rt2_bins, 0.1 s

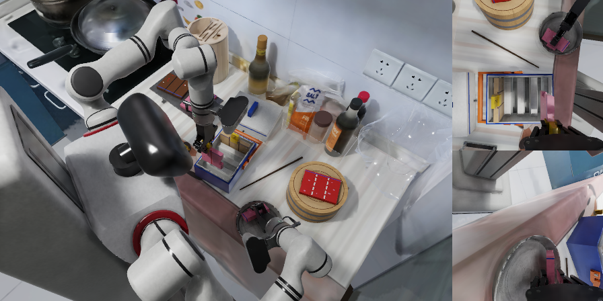R 275 -111 28, 6 67 -74, 6 74 67, 22. L 224 91 163, 0 0 -100, -88 -47 0, 19. Camera 9 -397 978, 27 46 -84, 86 -50 0

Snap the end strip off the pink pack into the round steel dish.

0 128 127 128 128 128 128 166 128 128 128 128 128 128 255
